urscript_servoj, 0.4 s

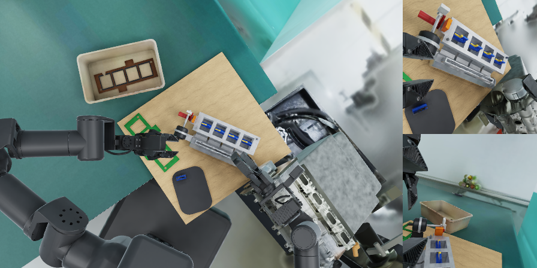R joints -11 -55 26 -108 -119 40 5, 413 -60 264, 33 92 -23, 17 -30 -94, 100. L joints -33 78 -55 -139 62 43 -4, 324 127 189, 29 -58 -76, -88 -48 4, 35. Camera 356 33 1532, 4 3 -100, 50 -87 0
servoj([-0.1938, -0.9645, 0.4510, -1.8908, -2.0821, 0.6929, 0.0879]) # right
rq_move(20) # right
servoj([-0.5762, 1.3631, -0.9603, -2.4299, 1.0754, 0.7457, -0.0659]) # left
rq_move(173) # left

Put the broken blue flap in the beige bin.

rq_move(19) # right
servoj([-0.4406, 1.3074, -1.0363, -2.5286, 1.1409, 0.7256, 0.3095]) # left
rq_move(171) # left
